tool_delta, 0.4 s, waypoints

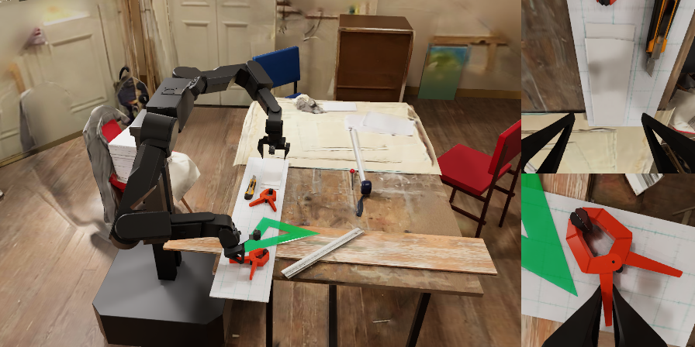R -70 1184 1182, 31 95 2, 9 -1 -100, 13. L 60 1120 1770, 0 100 0, -99 0 13, 97. Camera 1223, 0 56 83, 100 0 0

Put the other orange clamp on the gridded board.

R497500506500498502487 L500500500500500500502
